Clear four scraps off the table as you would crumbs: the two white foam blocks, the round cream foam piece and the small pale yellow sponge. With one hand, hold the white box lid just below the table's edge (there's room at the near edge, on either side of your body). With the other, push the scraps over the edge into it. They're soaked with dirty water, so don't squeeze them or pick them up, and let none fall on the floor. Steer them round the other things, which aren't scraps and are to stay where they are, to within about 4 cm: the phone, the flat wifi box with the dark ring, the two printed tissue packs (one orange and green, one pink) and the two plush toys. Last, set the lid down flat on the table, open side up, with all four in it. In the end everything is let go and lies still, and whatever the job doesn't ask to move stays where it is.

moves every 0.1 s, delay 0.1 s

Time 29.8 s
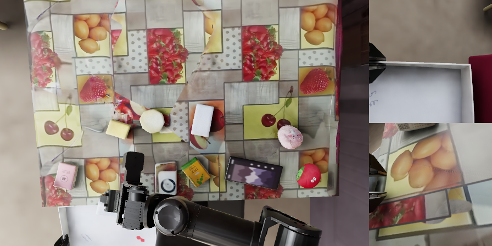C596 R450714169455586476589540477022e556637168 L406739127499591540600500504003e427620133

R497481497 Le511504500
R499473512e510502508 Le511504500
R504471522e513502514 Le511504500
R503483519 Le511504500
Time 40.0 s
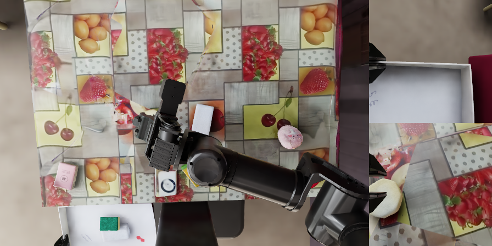C596 R480704232476596515592528474022e573635193 L406739127499591540600500504003e427620133

R511505516501504496500 Le511504500
R509505517501503497500 Le511504500
R507504514501503497500 Le511504500
R504502509 Le511504500
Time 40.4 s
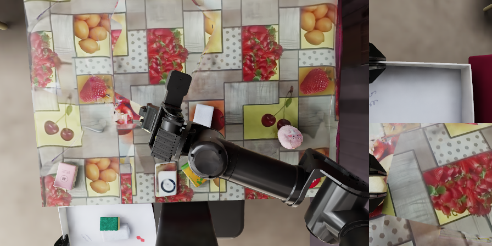C596 R484706238482597517593523470022e573634195 L406739127499591540600500504003e427620133

R502501506 Le511504500
R503502507501501499500 Le511504500
R503503507501501498500 Le511504500
R503503507 Le511504500
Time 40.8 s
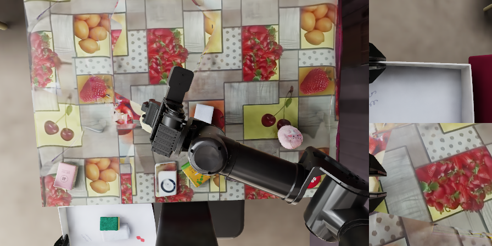C596 R485707240484597518593521469022e572634196 L406739127499591540600500504003e427620133

R503502507501502499500e500498508 Le511504500
R503502507e500497509 Le511504500
R502502504 Le511504500
R502502502 Le511504500
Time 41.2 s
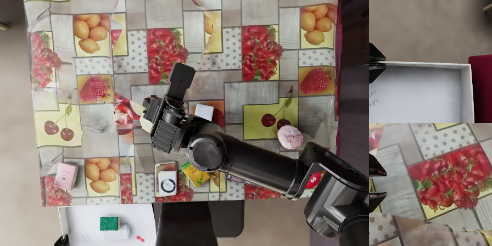C596 R486708242485597519592521468022e572633198 L406739127499591540600500504003e427620133

Le511504500
Le511504500
Le511504500
Le511504500
R500510499 Le509503500
R500519499 Le511504500
R497517494 Le511504500
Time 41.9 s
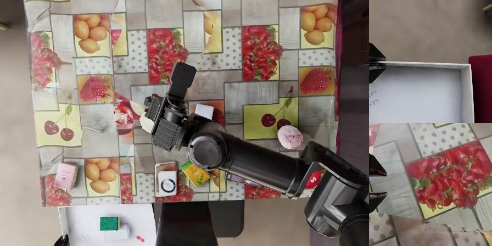C596 R487711243485597520592521468022e572633198 L406739127499591540600500504003e427620133

R494512489 Le511504500
R490506481499500499500 Le511504500
R489503476498500499500 Le511504500
R485501469496500501500 Le511504500
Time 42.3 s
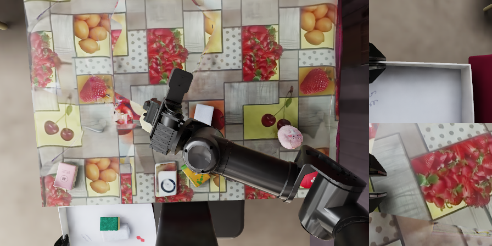C596 R484715237486597519592520467022e569635195 L406739127499591540600500504003e427620133

R485501466495501501500 Le511504500
R484500464494501501500 Le511504500
R484500464494501501500 Le511504500
R484500465494501500500 Le511504500
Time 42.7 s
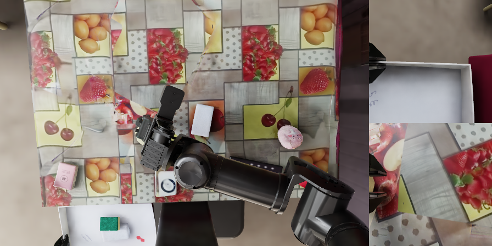C596 R479715224486598512592518464022e565636190 L406739127499591540600500504003e427620133

R483500465494500500500 Le511504500
R482500466495497501500 Le511504500
R483501466495494500500 Le511504500
R483500466496489500500 Le511504500
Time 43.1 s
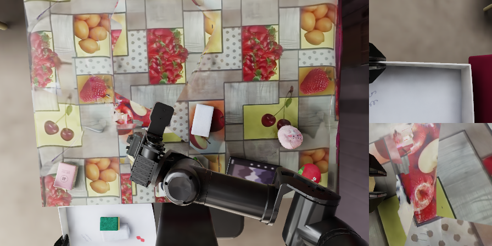C596 R473716211486599505593515466022e561637187 L406739127499591540600500504003e427620133

R481499467498485501500 Le511504500
R484499468500483502500 Le511504500
R485498469502483504500 Le511504500
R488499468503483503500 Le511504500
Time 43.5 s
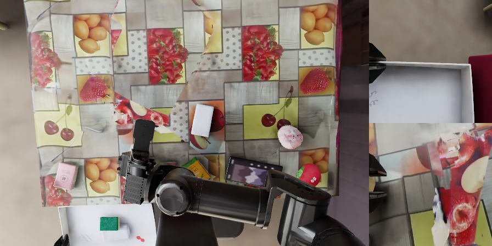C596 R467715198482598500598518488022e559637186 L406739127499591540600500504003e427620133

R490499467503483502500 Le511504500
R492499467503486501500 Le511504500
R494498466502489501500 Le511504500
R497499465499494501500 Le511504500
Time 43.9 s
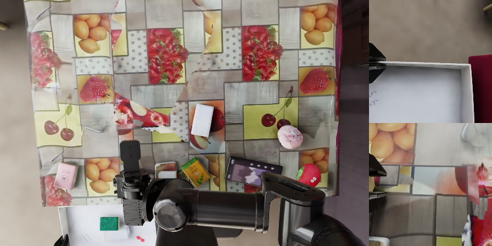C596 R464715186481598501598519509022e558637185 L406739127499591540600500504003e427620133

R499499466497498500500 Le511504500
R500498468493499499500 Le511504500
R501498468489499499500 Le511504500
R500497472489500500500e500501486 Le511504500
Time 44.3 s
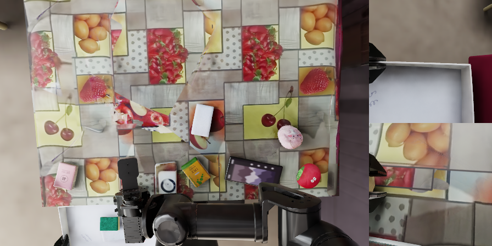C596 R465715174481598493598519510022e558637181 L406739127499591540600500504003e427620133

R500497475491501500500e501501484 Le511504500
R501489485494501500500 Le511504500
R500482496 Le511504500
R498475512 Le511504500
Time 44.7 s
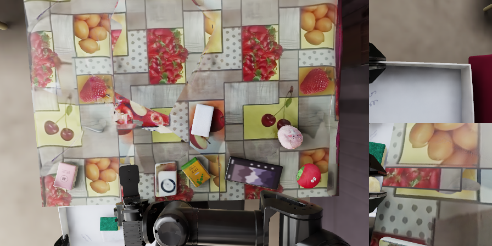C596 R465712166482597483598520508022e559637178 L406739127499591540600500504003e427620133

R498471522 Le511504500
R497482520 Le511504500
R498494509 Le511504500
Le511504500
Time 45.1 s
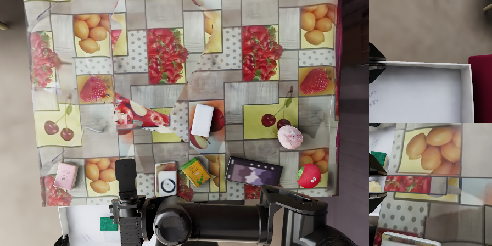C596 R464704172481597483598520507022e561637180 L406739127499591540600500504003e427620133

Le511504500
R509500508500506499500 Le509503500
R519499516499513498500 Le511504500
R526500520498518498500 Le511504500
R527499521497519498500 Le511504500
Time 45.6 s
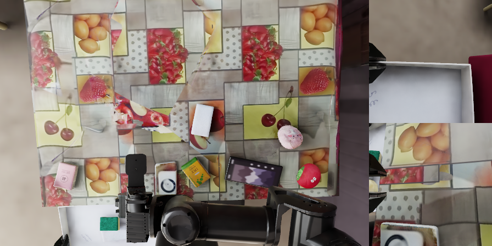C596 R469704176481597484598519495022e565637178 L406739127499591540600500504003e427620133

R527500521497519498500 Le511504500
R527500521498520498500 Le511504500
R527500520498520498500 Le511504500
R526499520497520498500 Le511504500
